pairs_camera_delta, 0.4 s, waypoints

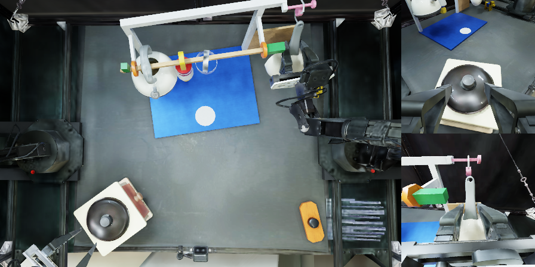R 242 -231 700, -15 -98 11, 99 -15 1, 30. L -287 266 673, 60 -58 55, 72 70 -4, 46. Camera 870, -1 -6 -100

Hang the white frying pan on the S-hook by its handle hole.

R: position x=-2 y=-6 z=+3 rotation rx=-0.1 ry=-0.5 rz=-0.1 grip=-16 | L: position x=+0 y=+0 z=+0 rotation rx=+0.1 ry=+0.1 rz=+0.0 grip=+1
